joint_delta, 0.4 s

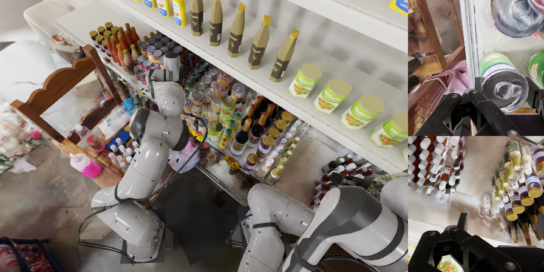R joints -33 -90 -15 -138 -11 76 -22, 38 -431 664, 42 -22 -88, 38 93 -5, 89. L joints -36 55 36 -76 -30 117 140, 713 150 195, -5 5 -100, 67 -74 -7, 57. Camera -127 13 1275, 48 -3 -88, -4 -100 1

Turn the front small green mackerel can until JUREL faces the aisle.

R501500500500500500500500 L488490515491490493351460
